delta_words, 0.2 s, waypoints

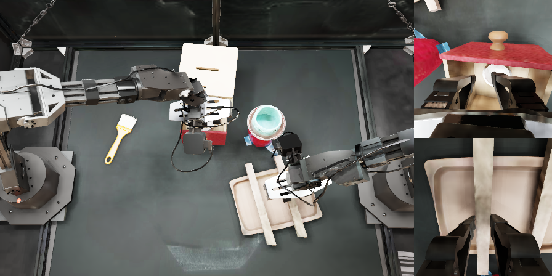R 191 927 176, -2 100 0, -97 -2 -23, 18. L -5 896 362, 27 96 0, -96 27 5, 23. Camera 959, -2 94 33, 100 2 0

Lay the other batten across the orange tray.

R right 6 down 3 away 2 cw 1 tipright 1 close 18 L right 2 down 20 near 2 tipleft 1 close 2
